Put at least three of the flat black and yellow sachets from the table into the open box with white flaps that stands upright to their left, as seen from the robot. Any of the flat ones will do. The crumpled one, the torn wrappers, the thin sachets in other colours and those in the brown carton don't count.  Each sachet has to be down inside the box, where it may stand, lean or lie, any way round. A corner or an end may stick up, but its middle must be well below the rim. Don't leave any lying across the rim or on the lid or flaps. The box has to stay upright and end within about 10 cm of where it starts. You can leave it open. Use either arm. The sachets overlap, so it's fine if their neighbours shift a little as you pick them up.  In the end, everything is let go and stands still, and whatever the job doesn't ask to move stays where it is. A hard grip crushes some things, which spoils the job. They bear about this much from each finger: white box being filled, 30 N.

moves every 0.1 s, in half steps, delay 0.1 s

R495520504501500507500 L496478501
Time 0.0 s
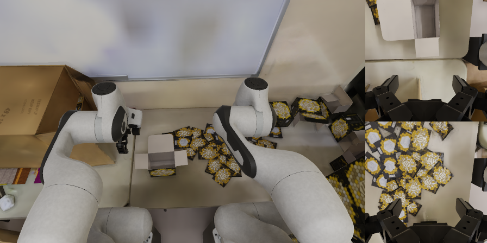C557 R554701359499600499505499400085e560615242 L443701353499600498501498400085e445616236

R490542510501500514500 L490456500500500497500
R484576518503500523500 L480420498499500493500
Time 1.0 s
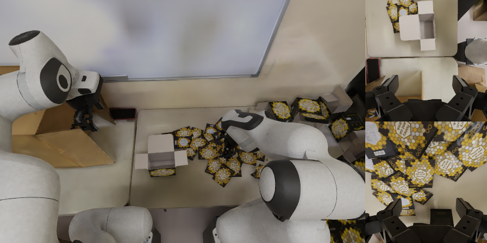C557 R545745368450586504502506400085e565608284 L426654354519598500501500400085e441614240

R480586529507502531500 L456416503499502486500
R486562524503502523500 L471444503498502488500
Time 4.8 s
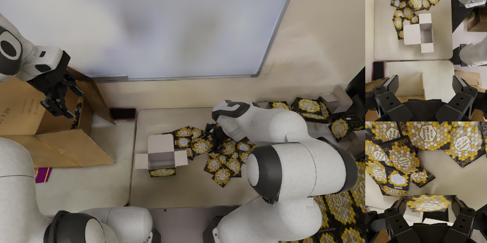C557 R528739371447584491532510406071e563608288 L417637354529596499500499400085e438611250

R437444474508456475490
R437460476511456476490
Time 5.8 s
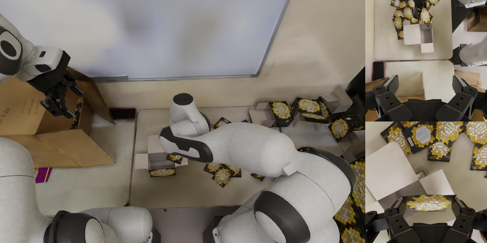C557 R494725359495600497594503466071e560607276 L417637354529596499500499400085e438611250

R432506480525456490490
R441504484525460493490
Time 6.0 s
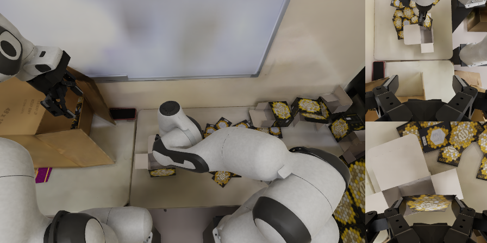C557 R486725357499600506599502483071e558607276 L417637354529596499500499400085e438611250

R445506486522466495490
R461504490514476499490
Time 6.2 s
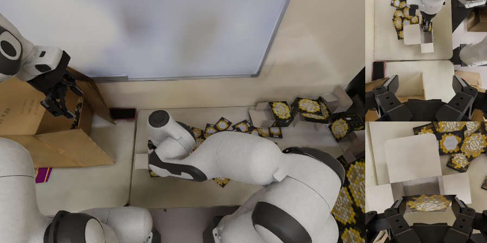C557 R480725355500599515600500498071e557607276 L417637354529596499500499400085e438611250

R474506493510484500490
R489504499506492501490
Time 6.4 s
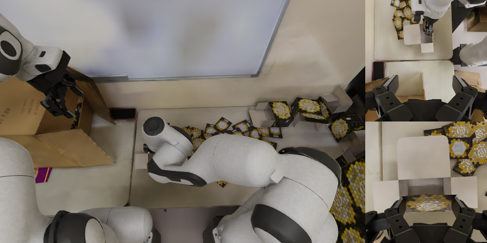C557 R476725354499598519600500506071e556607275 L417637354529596499500499400085e438611250

R496504498
hold
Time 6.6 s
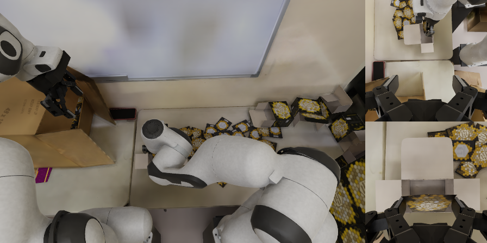C557 R475725354498598521600500508071e556607275 L417637354529596499500499400085e438611250

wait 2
R498520504499498498490
R496538508497498500490
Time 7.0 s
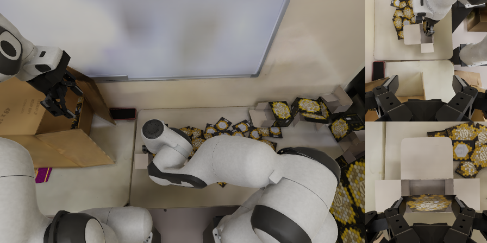C557 R475726354498598521600500508071e555607276 L417637354529596499500499400085e438611250

R498562510
R499568508497498500490
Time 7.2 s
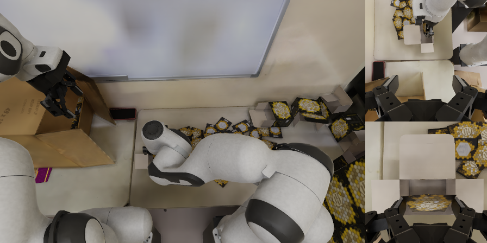C557 R475731354498598520600500509071e552607279 L417637354529596499500499400085e438611250

R498572501
R497570500
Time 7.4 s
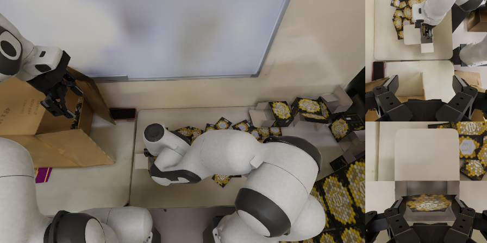C557 R475738355499598519600499510071e548608284 L417637354529596499500499400085e438611250

R498560501
R501552502
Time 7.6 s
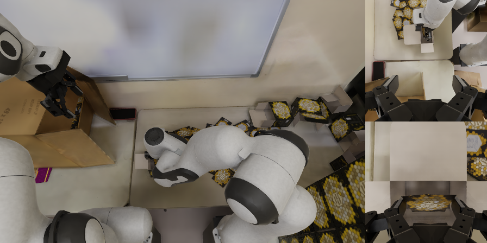C557 R475745355499598518600499510071e545609289 L417637354529596499500499400085e438611250

R498536501
R498530501
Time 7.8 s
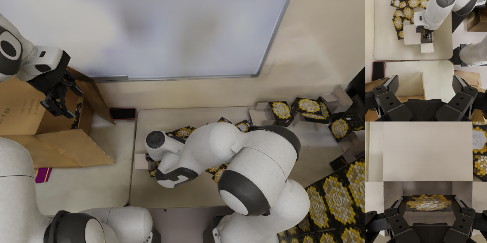C557 R475750355499598519600500510071e542610293 L417637354529596499500499400085e438611250

R498516501501500502514
R500508503501500502508
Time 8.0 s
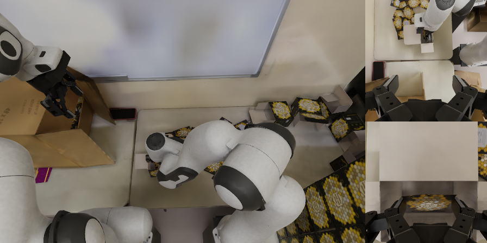C557 R475753355498598519600500510071e540611295 L417637354529596499500499400085e438611250

R501500502500500500508
hold
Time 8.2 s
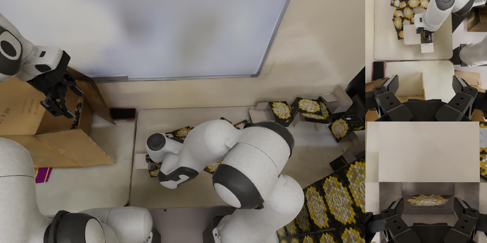C557 R475753355498598519600500510079e540611295 L417637354529596499500499400085e438611250

hold
hold
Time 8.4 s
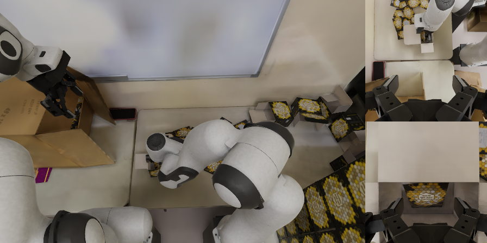C557 R475753355498598519600500510079e540611295 L417637354529596499500499400085e438611250

hold
R500478500
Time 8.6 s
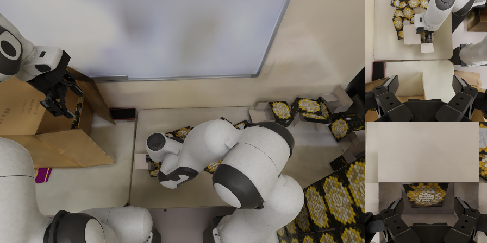C557 R475753355498598519600500510079e540611295 L417637354529596499500499400085e438611250

R500454500
R512426498497502500506
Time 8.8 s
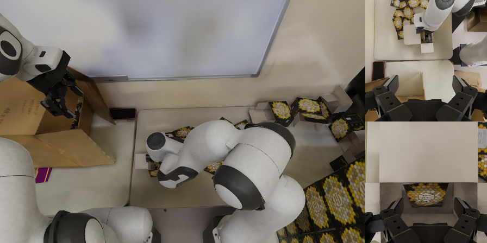C557 R475751355498598519600500510079e542611293 L417637354529596499500499400085e438611250

R523420494493506498506
R568442488479516499500
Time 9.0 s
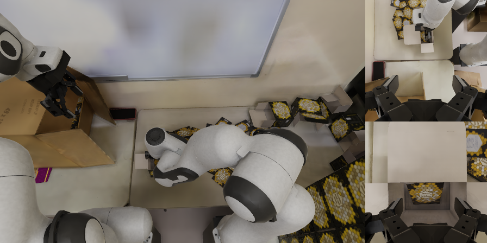C557 R476743355499598518600500508083e546609287 L417637354529596499500499400085e438611250

R604468485467526501500
R625486486461530506500
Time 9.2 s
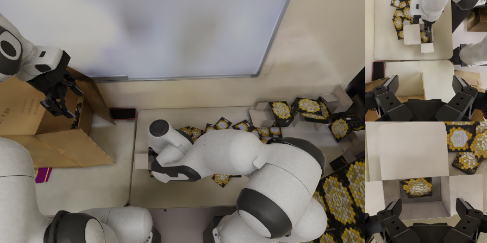C557 R484737354500600509600500500085e552607281 L417637354529596499500499400085e438611250

R618486486464530506500
R613494483462528508500
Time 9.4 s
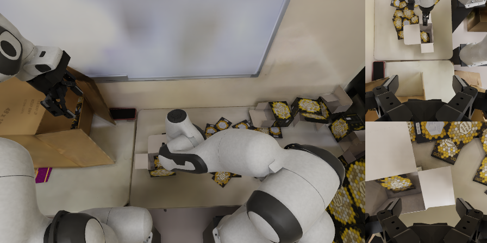C557 R498736353499600495599501488085e557607278 L417637354529596499500499400085e438611250

R615506486464528509500
R615526489466528512500
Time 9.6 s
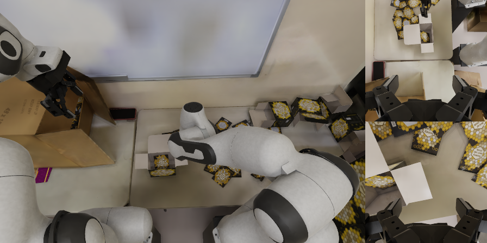C557 R510735351495598481597501477085e561607276 L417637354529596499500499400085e438611250

R611536487469528512500
R602554489469528512500
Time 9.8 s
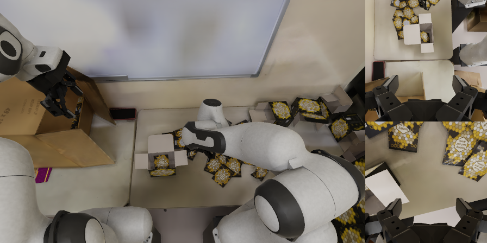C557 R522738349487595470594502466085e562607278 L417637354529596499500499400085e438611250

R597562493470526514500
R593570494474524516500
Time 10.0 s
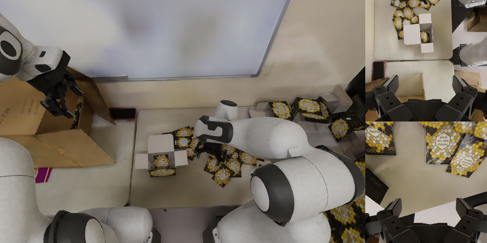C557 R533744348479590461590502456085e562608284 L417637354529596499500499400085e438611250

R591572495474524516500
R581566496479522515500
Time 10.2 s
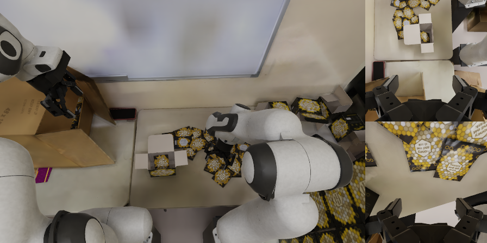C557 R543751347470584455585502447085e560609295 L417637354529596499500499400085e438611250

R574560499480518514500
R551542500486514511500
